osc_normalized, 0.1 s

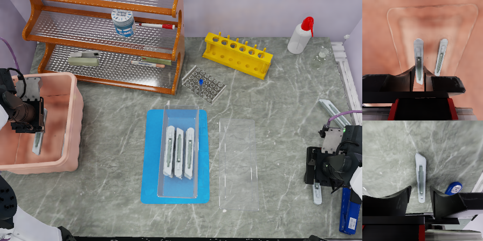R 219 -369 17, 31 -2 -95, -8 -100 -1, 53. L 345 455 68, 34 10 -93, 6 -99 -9, 23. Camera 14 -5 845, 42 3 -91, 2 -100 -3

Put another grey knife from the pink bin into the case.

[0.000, 0.000, 0.000, 0.000, 0.000, 0.000, -0.23, 0.003, -0.015, 0.171, 0.000, 0.000, 0.000, 1.00]
